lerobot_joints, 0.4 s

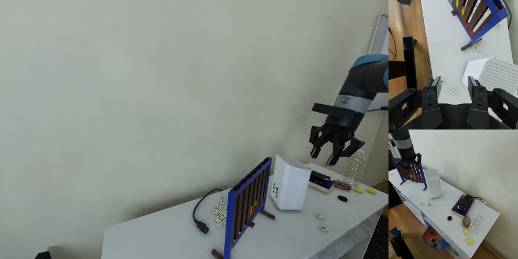R joints -214 -100 135 -122 -76 -119, 388 -26 277, 9 22 -97, 99 -10 7, 41. Camera 111 525 503, 90 -34 -28, -36 -93 0
{"j1.pos": -213.5, "j2.pos": -100.0, "j3.pos": 134.7, "j4.pos": -122.0, "j5.pos": -76.2, "j6.pos": -118.8, "grip.pos": 49}

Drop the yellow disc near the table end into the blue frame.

{"j1.pos": -221.8, "j2.pos": -93.7, "j3.pos": 135.7, "j4.pos": -140.3, "j5.pos": -91.6, "j6.pos": -165.9, "grip.pos": 48}
